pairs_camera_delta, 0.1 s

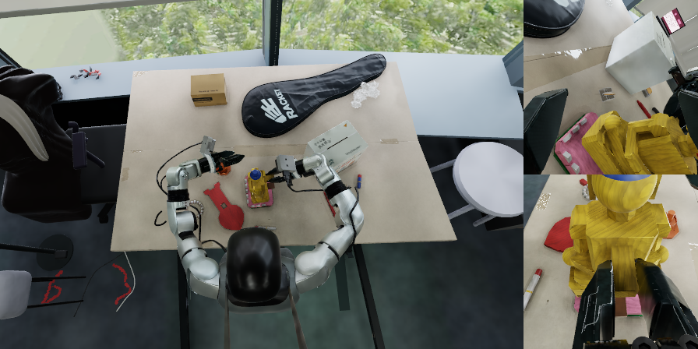R 26 11 949, -86 29 41, -15 -92 35, 16. L -85 -66 962, 86 -32 39, 47 20 -86, 80. Camera 1039, 0 -33 -94

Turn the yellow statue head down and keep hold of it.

R: position x=-2 y=-3 z=-7 rotation rx=+0.7 ry=-0.9 rz=-0.1 grip=-16 | L: grip=+1
